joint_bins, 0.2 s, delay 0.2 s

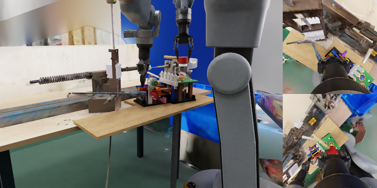R joints -104 -58 52 135 -119 19 22, 233 -124 205, -10 20 -97, -94 -33 2, 48. L joints -11 -53 67 -111 -153 1 -74, 362 58 99, 8 -6 -100, 16 -98 7, 0. Camera -71 926 307, 44 -86 -25, -89 -45 0

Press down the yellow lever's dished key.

128 128 128 128 128 128 128 7 124 128 131 128 126 127 130 0
